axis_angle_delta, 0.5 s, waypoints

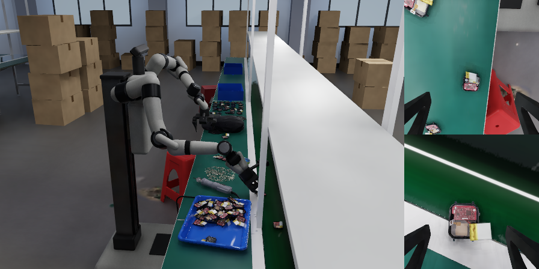R 599 -304 40, 56 24 -79, 40 -92 0, 79. L 299 190 135, 0 2 -100, -100 -3 0, 89. Camera 513 -1747 819, -11 93 -34, 99 12 0

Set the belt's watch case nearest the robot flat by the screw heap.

right position: 1.1 0.6 -2.0; rotation: 0.29 -0.89 0.35 0.7; gripper: 7.9
left position: 0.2 0.0 0.1
